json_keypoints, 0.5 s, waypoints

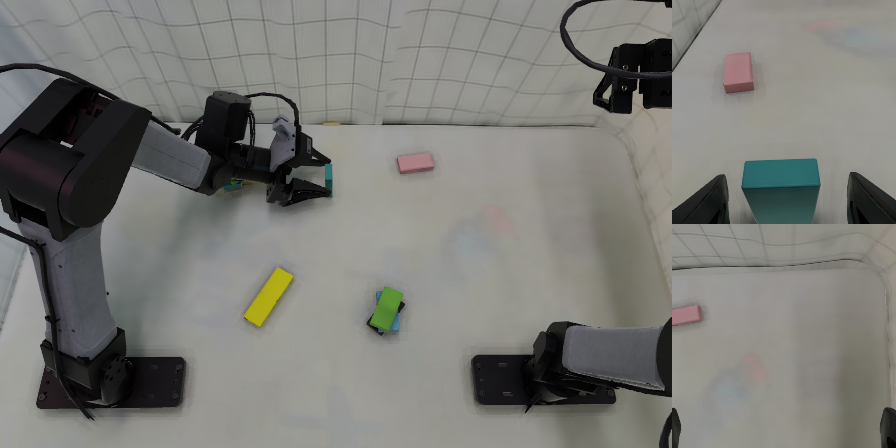R 271 -359 320, 46 -1 -89, -3 -100 -1, 98. L 327 11 53, 2 -94 -34, -100 -2 -2, 58. Camera -91 4 738, 43 -2 -90, -1 -100 2
{"right": {"points": [215.5, -358.1, 426.6, 273.0, -299.9, 320.8, 269.1, -418.1, 319.8]}, "left": {"points": [324.7, 123.7, 94.2, 288.7, 10.5, 51.9, 366.2, 11.8, 53.8]}}

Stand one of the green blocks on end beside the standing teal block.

{"right": {"points": [215.4, -358.1, 426.8, 273.1, -299.9, 321.0, 269.2, -418.1, 320.0]}, "left": {"points": [327.3, 147.1, 136.0, 287.6, 36.4, 90.2, 365.5, 34.5, 93.8]}}
